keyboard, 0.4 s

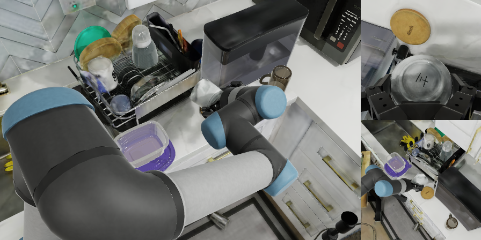R 102 757 586, -35 73 58, -67 24 -70, 78. Camera 1144, 0 83 56, 100 0 0

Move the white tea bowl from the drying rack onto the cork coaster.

> d10 f56 w30 e10 j12 x40
